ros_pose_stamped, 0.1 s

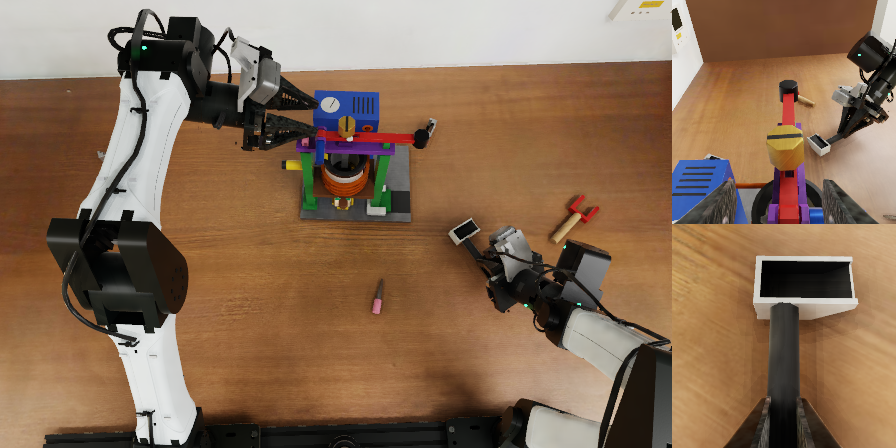R 289 -255 28, 62 36 -69, 50 -87 -1, 14. L 440 53 274, -4 -97 -22, -100 5 -3, 45. Camera 70 30 787, 37 -2 -93, -3 -100 1
right_pose: {position: {x: 0.2894, y: -0.2554, z: 0.0275}, orientation: {x: -0.889, y: -0.235, z: -0.379, w: 0.103}}
right_gripper: {position: 0.0137}
left_pose: {position: {x: 0.4403, y: 0.0527, z: 0.2745}, orientation: {x: 0.532, y: -0.572, z: 0.439, w: 0.444}}
left_gripper: {position: 0.0447}

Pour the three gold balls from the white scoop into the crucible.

right_pose: {position: {x: 0.2871, y: -0.2581, z: 0.0178}, orientation: {x: -0.894, y: -0.233, z: -0.370, w: 0.098}}
right_gripper: {position: 0.0000}
left_pose: {position: {x: 0.4403, y: 0.0526, z: 0.2747}, orientation: {x: 0.531, y: -0.572, z: 0.440, w: 0.444}}
left_gripper: {position: 0.0455}
